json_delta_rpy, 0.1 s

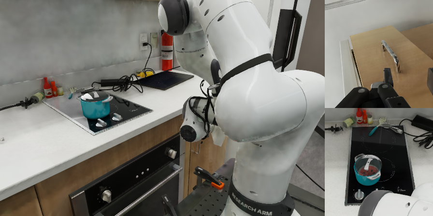R 379 -494 105, 18 -96 -21, 16 24 -96, 42. Camera -107 419 587, 64 -67 -39, -72 -69 0

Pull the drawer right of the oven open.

{"arm": {"position": {"x": 0.7, "y": -18.2, "z": -4.0}, "rotation": {"roll": -3.0, "pitch": -1.2, "yaw": 2.2}}}
